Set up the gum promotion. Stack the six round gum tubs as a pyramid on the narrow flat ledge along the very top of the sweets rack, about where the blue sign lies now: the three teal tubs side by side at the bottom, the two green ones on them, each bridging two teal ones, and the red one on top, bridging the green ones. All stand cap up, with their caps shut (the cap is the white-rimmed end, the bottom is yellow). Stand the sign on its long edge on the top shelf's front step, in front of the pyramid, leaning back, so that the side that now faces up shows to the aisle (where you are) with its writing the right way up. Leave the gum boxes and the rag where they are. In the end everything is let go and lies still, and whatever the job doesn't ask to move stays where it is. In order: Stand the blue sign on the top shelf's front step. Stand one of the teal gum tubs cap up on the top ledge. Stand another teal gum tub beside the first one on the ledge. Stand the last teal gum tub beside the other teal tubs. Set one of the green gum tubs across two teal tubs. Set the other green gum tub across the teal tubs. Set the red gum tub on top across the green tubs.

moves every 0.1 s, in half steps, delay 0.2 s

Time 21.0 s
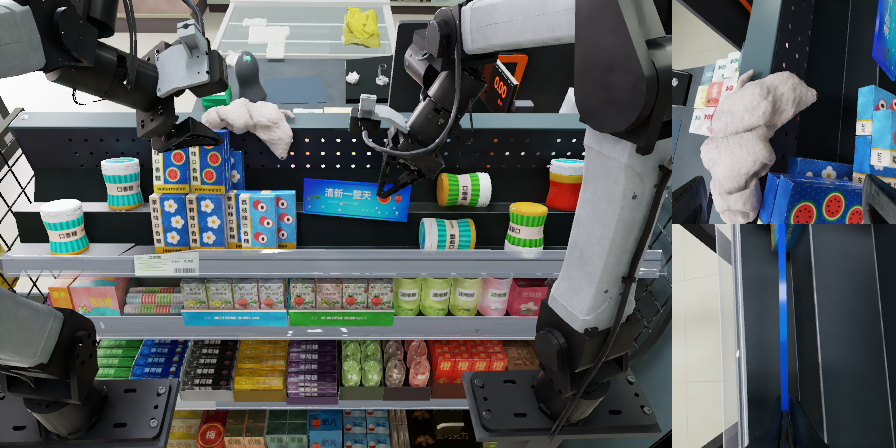C545 R515614382450585481505524597002 L458586390559564548518548414077

R504512491 L425502482469456491500
R505512489 L426504480469456491500
R504508491 L428506481470456489500
R502506495 L428508481470456489500
R502502496 L430510480471456487500
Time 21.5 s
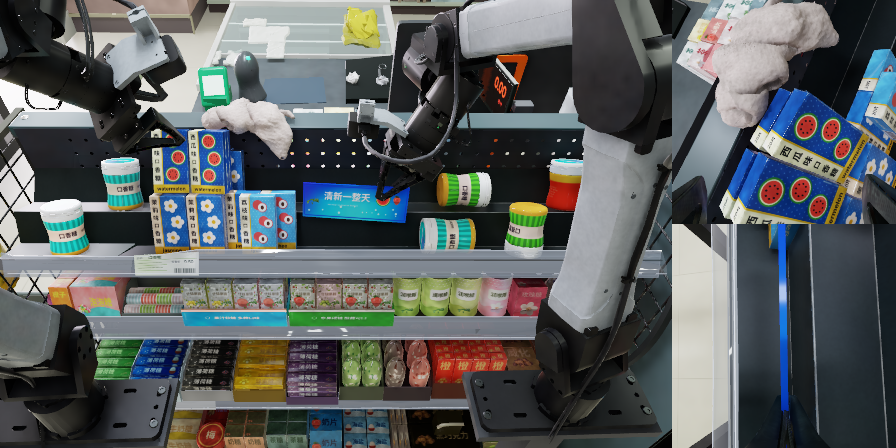C545 R515615382450585482502522598002 L443586388550570551545530416077

R501502498 L432512480473456488500
L438516483473456488500
L440520486473456488500
L438532492471456487500
L434542496471454487500
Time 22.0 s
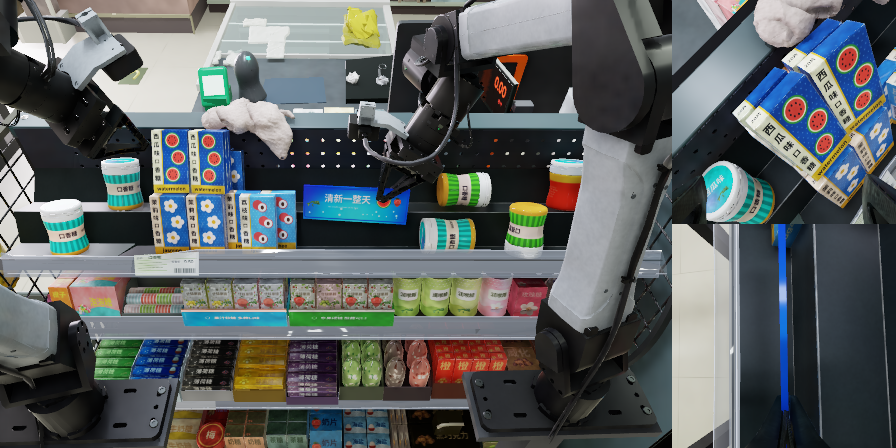C545 R516616381451585481501522598002 L430589386540575552569513429077

L437556504472456485500
L447560507475462487500
L455560508479468488500
L469544506485478493500
L473534507489480495500
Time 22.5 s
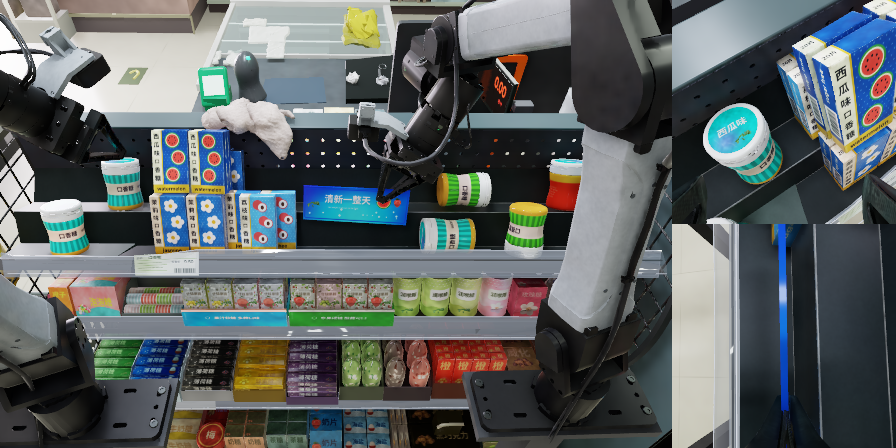C545 R516616381451585481501523597002 L419597386534580550586496449077

L477532507491482496500
L475536506491482496500
L476536505490484498500
L479532504490488498500
L480528504492488499500
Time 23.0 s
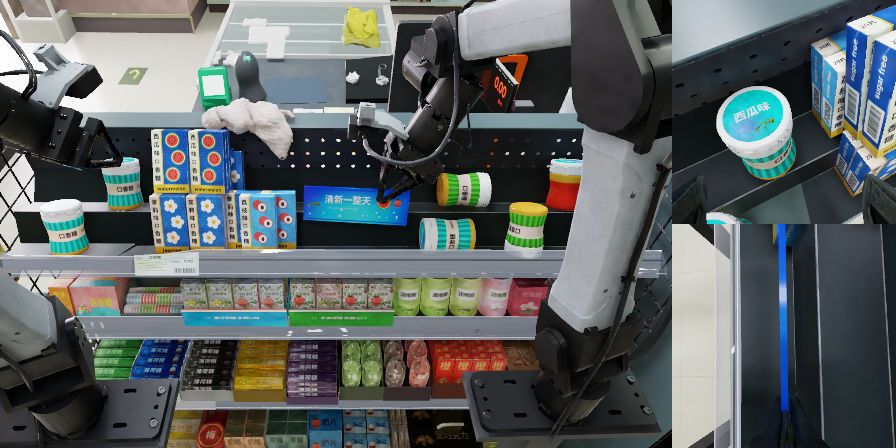C545 R516616381451585481501523597002 L415602388531581550591490459077

L481528503492490499500
L481528503492490499500
L482526501492490499500
L486524498492492499500
L489518495494494499500
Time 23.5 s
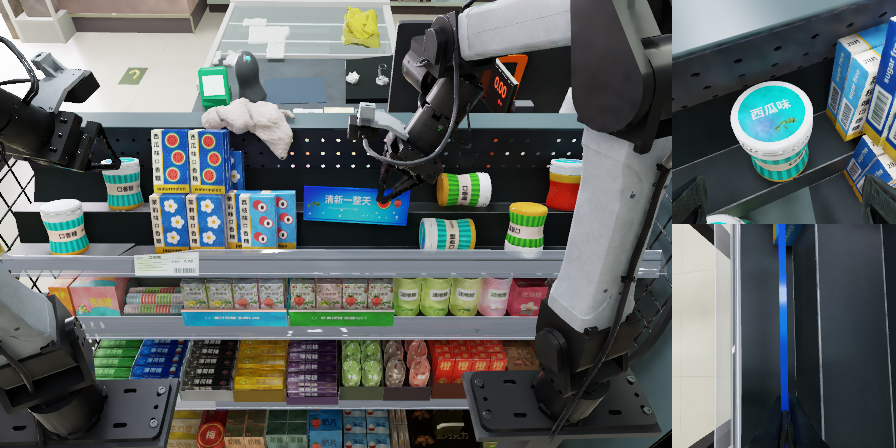C545 R516616381451585481501523597002 L413605389529582549593488465077

L492516494496496500500
L492516494
L492516494
L494512495
L497508497
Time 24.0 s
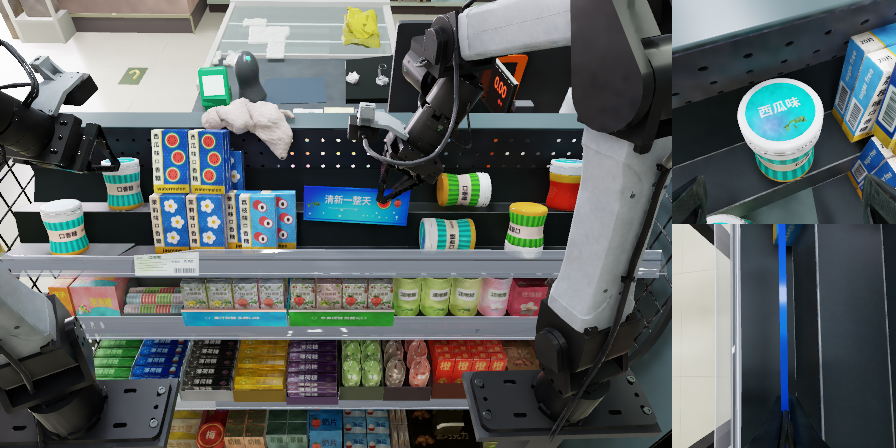C545 R516616381451585481501523597002 L412606390528582549594487467077

L499504497
hold
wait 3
R501522494499500497499 L508520510496500498500
R501544487500500496499 L516540523493502497500
R503562484499500493499 L522554530495502498500
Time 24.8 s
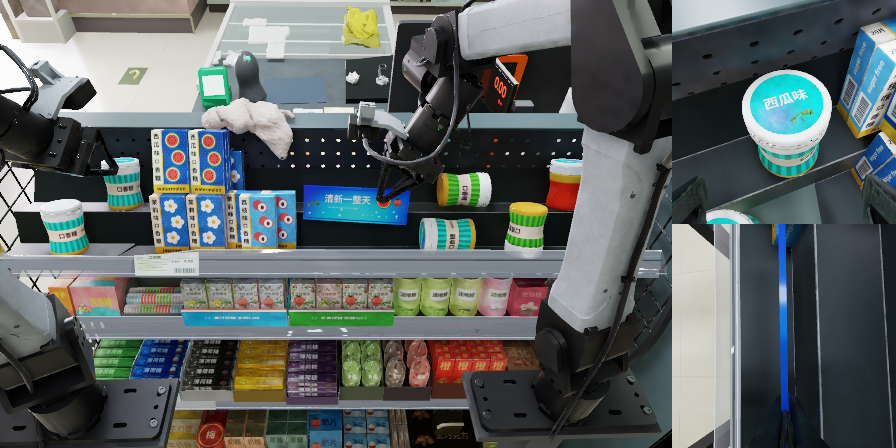C545 R516616381451585481501523597002 L411608389528583548594487468077

R502566481500500491499 L521548531
R499558488503498493499 L517534530
R498538495504498495499 L507514527506498501500
R500524500 L508510526506498501500
R500516500 L508512521
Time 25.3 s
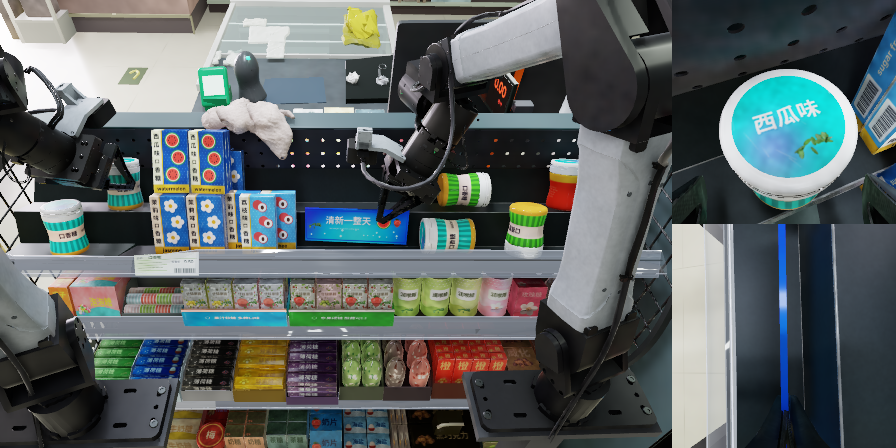C545 R516624378453586479502524597002 L413618392530585544593484468077

R502514496 L511514518
R502514495 L512514517
R503514493 L512512517
R501512492 L510512516
R501506494 L510514516
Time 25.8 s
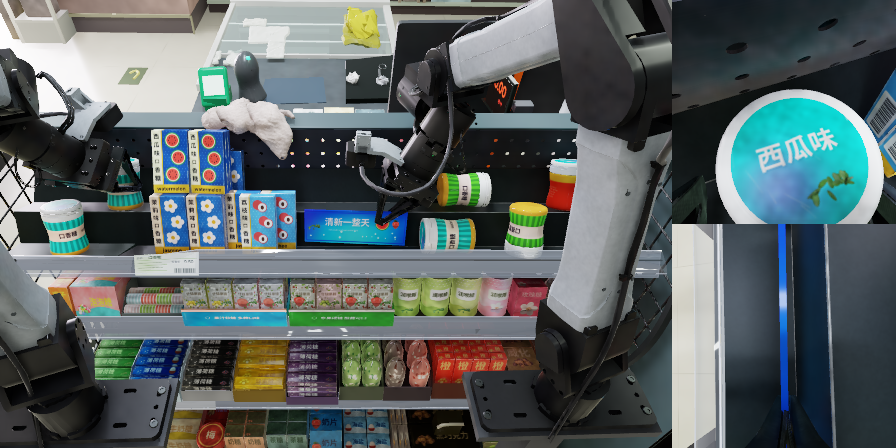C545 R516626379453586481502523597002 L414621395529584545594484469077

L509510513
L508504510
L507498508
L506498505
L507498503
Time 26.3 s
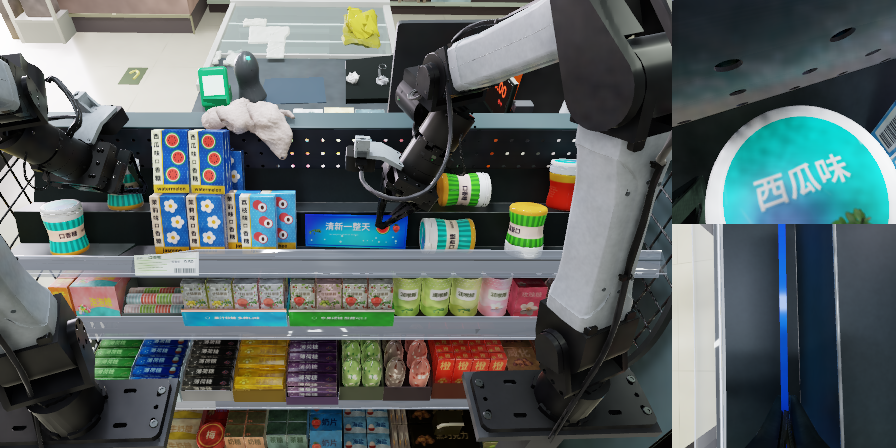C545 R516627378454587480502523597002 L415623397529584546594484469077

L505498502
hold
hold
hold
R501500498500500500514 L500498500500500500493
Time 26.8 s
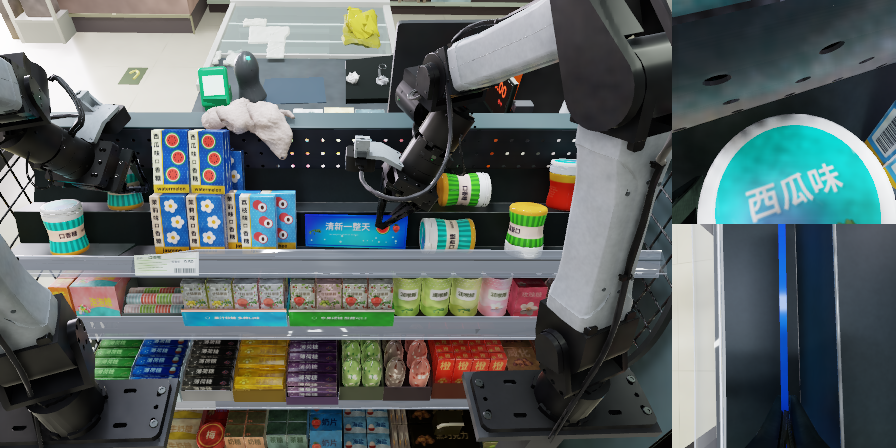C545 R516627378454587480502523597002 L416623397529584546594485469077

R501500498500500500512 L500498500500500500493
R500500500500500500508 L500500500500500500486
R498494505 L500498500500500500486
R498494505 L500500500500500500486
R498494505 L500500500500500500486
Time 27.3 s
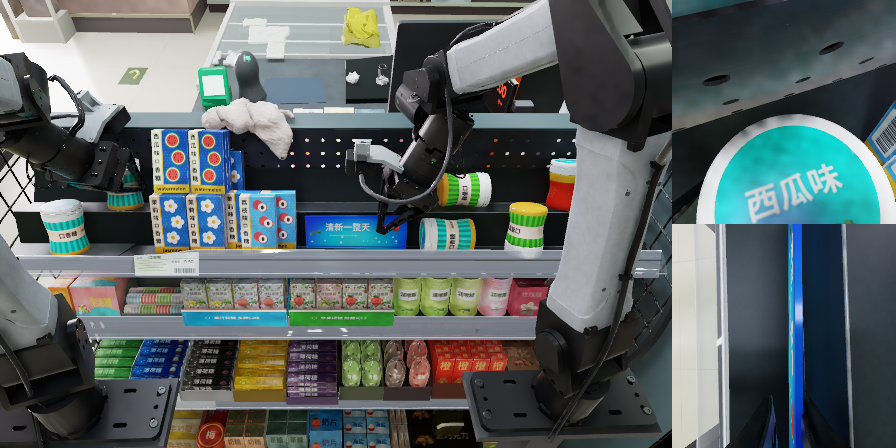C545 R516628378455587480502524597014 L416623397529584546594485469062

R498494505 L500500500500500500486
R498494505 L500500500500500500486
R498494505 L500498500500500500486
R498496505 L500498500500500500486
R498496504 L500498500500500500493
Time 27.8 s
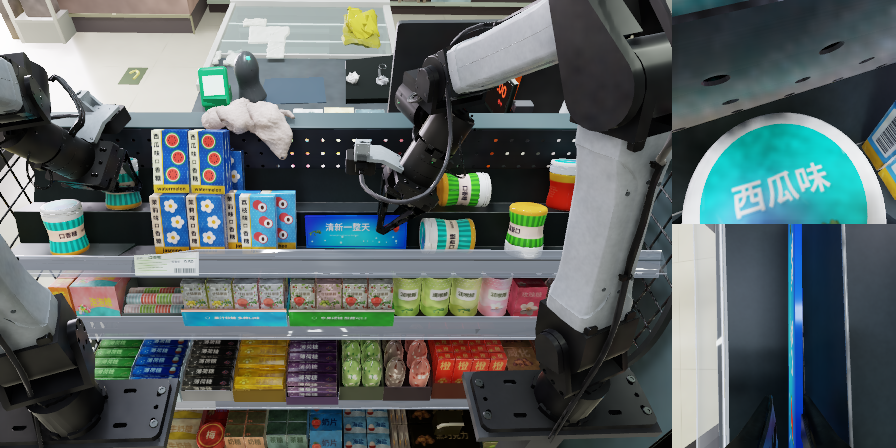C545 R516628378455587480502524597014 L416623397529584546594485469048

L500498500500500500493
R501476507 L501480498500500500493
R501454513 L500460496
R504444515499508497500 L501440492
R513446506498514495500 L499424493
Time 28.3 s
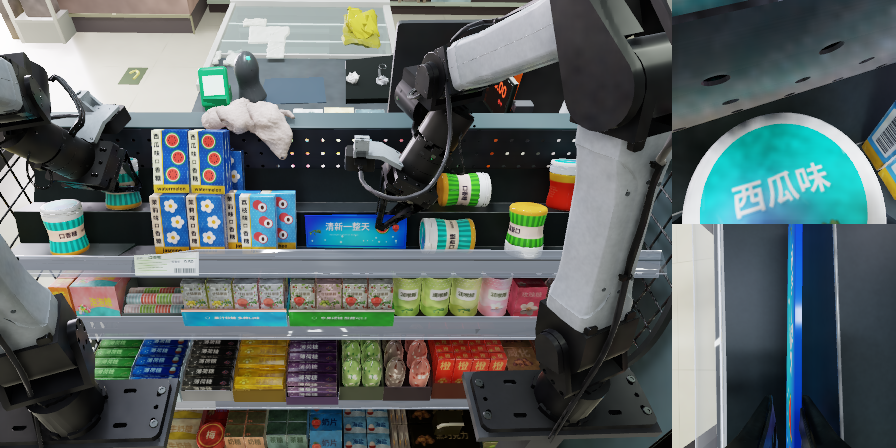C545 R515626379454587481502523597014 L416623397529584545594484469048

R526464492493526490500 L498406495
R532474488494536489500 L497398492
R535486490495544487512 L500394485
R536498488494548484512 L505394480
R527504494495536487506 L506422481
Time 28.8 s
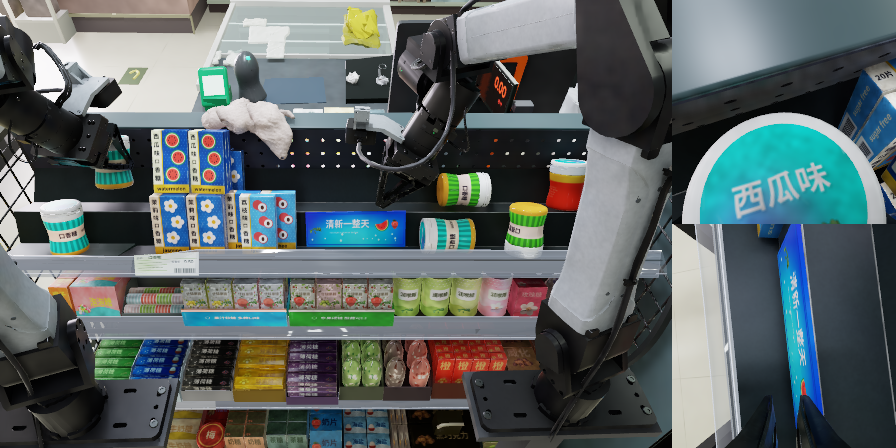C545 R516617381454588486513522597016 L416610396529584545594485469048

R526504501497536488513 L511424474500504500490
R526504501499538488513 L516422470500506500490
R525504498498534490507 L514426473502506501490
R525502498500534491513 L522414475508508501490
R526502501500534489513 L534414469508512501490
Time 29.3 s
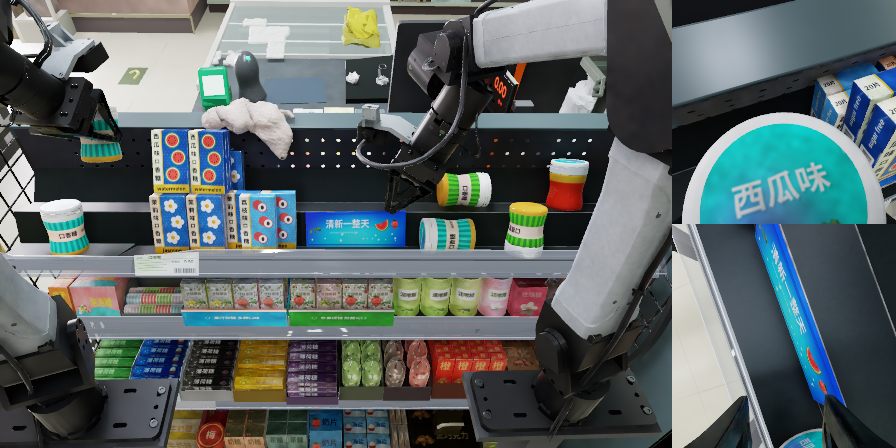C545 R520616379459591492535524591037 L417596393529585545594484469048

R527504499500534489507 L541414468508514501490
R527502499500536489516 L556418483513518501490
R527502499500536489515 L570428496514522502490
R526504501500536489508 L573442504513522501490
R526504501500536489515 L571456517513518499490
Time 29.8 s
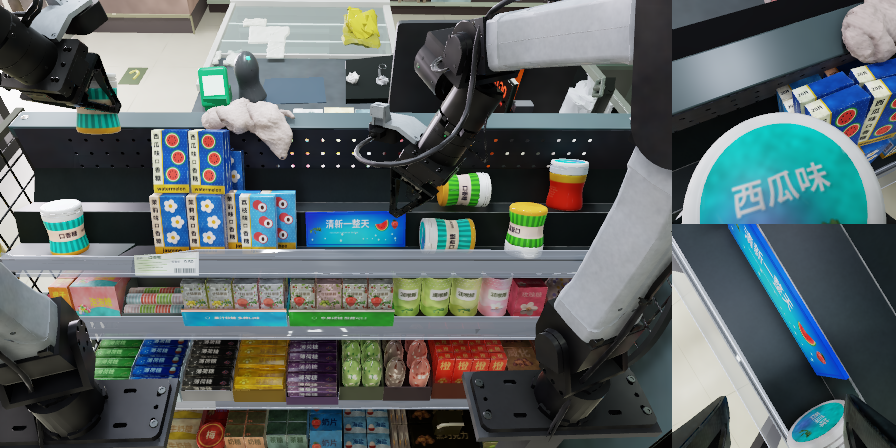C545 R524616378463593498553523582061 L424582390531583546591487462048

R529504500501538487515 L570464529515514500490
R527504499500536489509 L561472534515512500490
R524502500500534489516 L564474544518512499490
R522502499500534489515 L567476552521510498490
R523504497501534487508 L572476554521512496490
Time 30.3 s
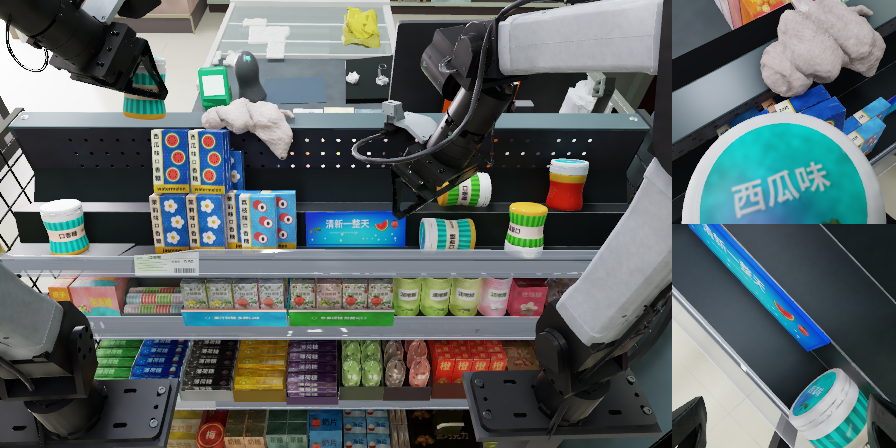C545 R527615377469595504570520569083 L440578392538581544584488447048

R525504494501534487500 L578476555523512497490
R525504494501534487500 L578476555524512495490
R527504494499534488500 L581476554524512495490
R522506495500526491500 L556474547522508495490
R522506495500526489500 L556474545522506495490
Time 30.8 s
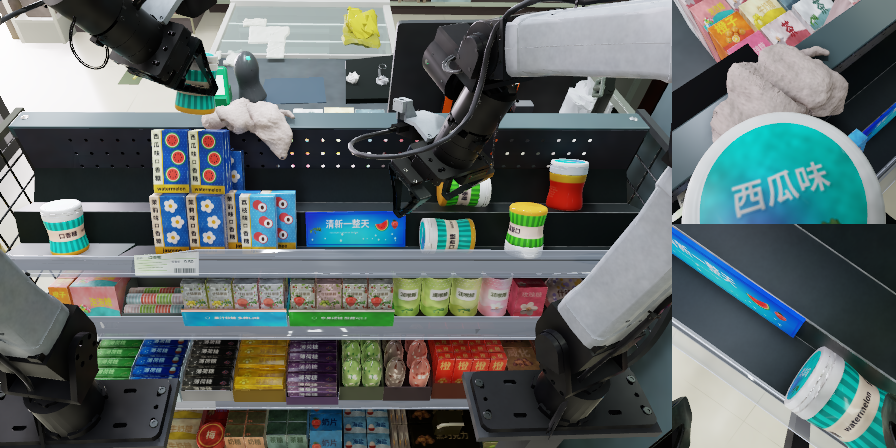C545 R530614377475597509583516554094 L456579397544579543577491437048

R523506493500528489500 L565474547522508495490
R523504493499532488500 L582478548523512493490
R520504494500526489500 L567478541520510494490
R520504494500526489500 L564476542521508492490
R523504493500526489500 L569474542522508490490
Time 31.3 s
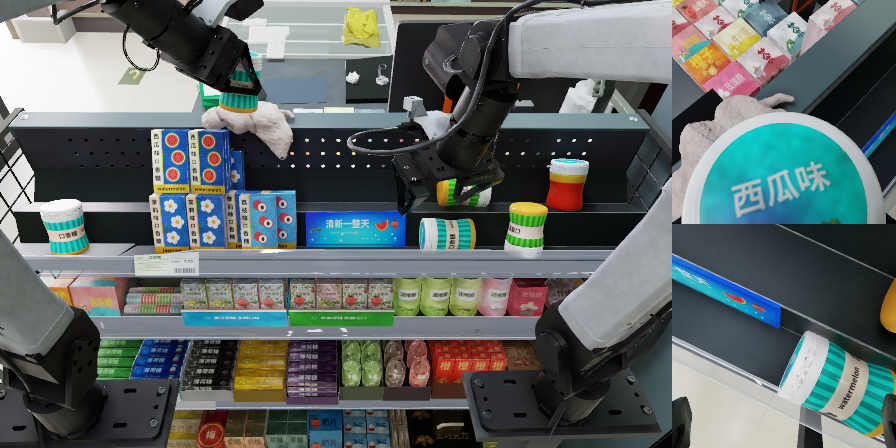C545 R533614376481598511591513540094 L470581401549576542571493430048

R525504494500530489500 L583476544523510488490
R522504495500524489500 L569476537520508489490
R523504493500526489500 L569476537520508489490
R526504492501528487500 L573474537523508488490
R528502491501532487500 L588476539524512487490
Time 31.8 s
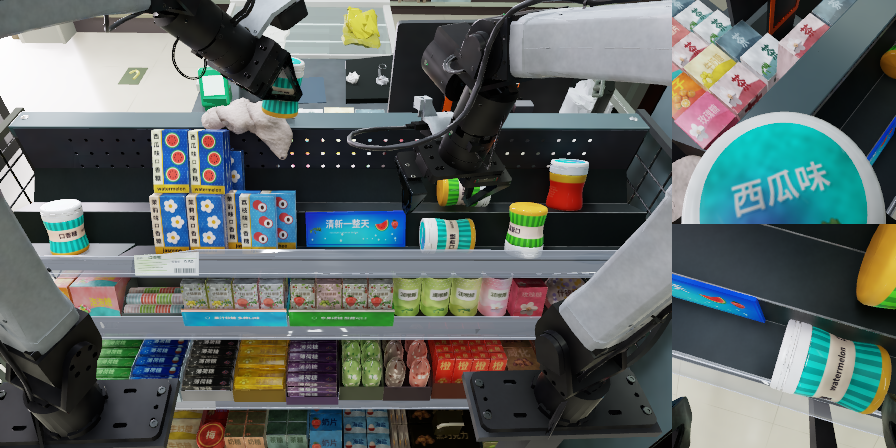C545 R535614375486598512596510527094 L482584404554574541565493425048

R525502494500524489500 L573474533521510488490
R525504494500526489500 L572474535521508488490
R525504494501528487500 L577472533522508486490
R527502494501530487500 L586474532522510486490
R524502495501524487500 L575476527519508487490
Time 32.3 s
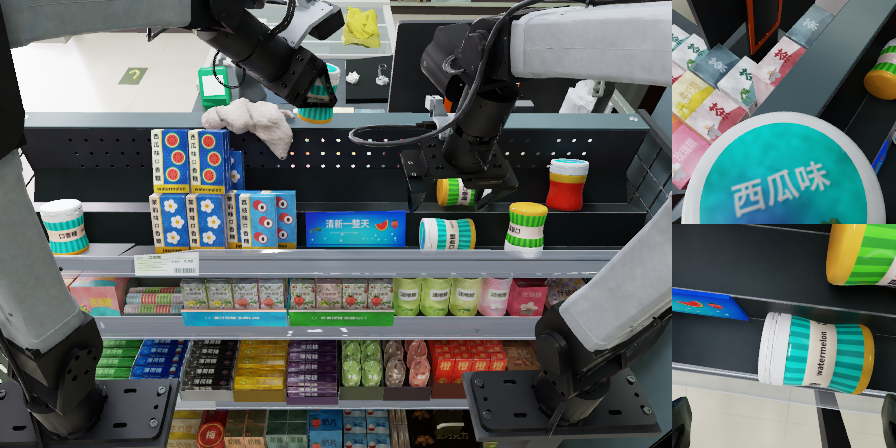C545 R538613374493599513599506511094 L496587406560570539559495420048

R521500498502518490500 L563474526517506486490
R515500500503510493500 L553470528517504486490
R510500502505506494500 L553466528519504487490
R509500504505504494500 L550468525517504488490
R509500504505502494500 L545470522517504488490
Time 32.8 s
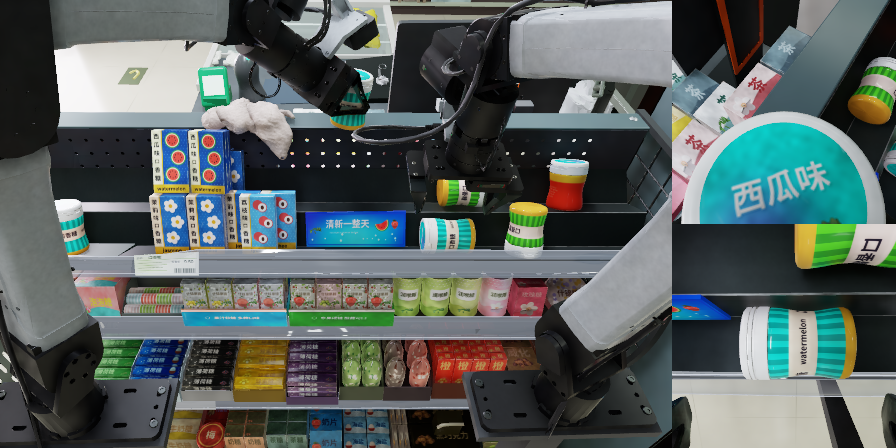C545 R540614373498599512600502500094 L508590407564567537554496416048

R507500503504502495500 L538468524517502488490
R505500502 L533468524516502490490
L532468521514502489490
L532470521514502489490
R502504496 L532470521514502489490
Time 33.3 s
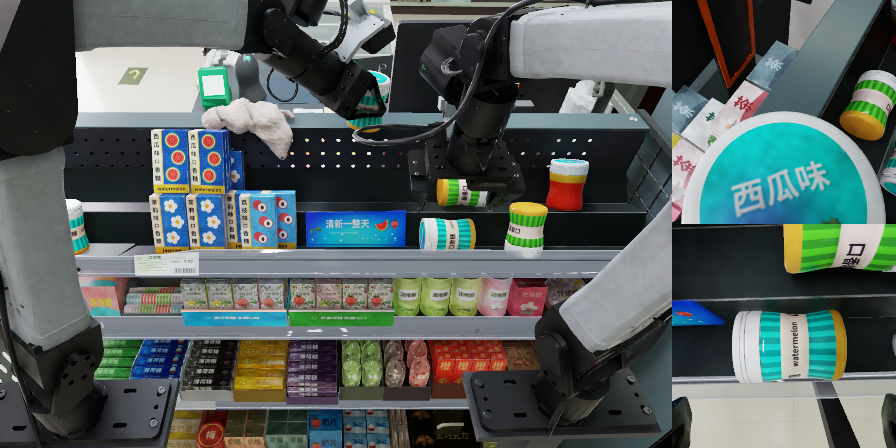C545 R541613374501599514600500498094 L514591407567565537551496414048

L528468521513502491490
L521466521513500491490
L517464521513500491490
L515464520513500491490
L515464520513500491490
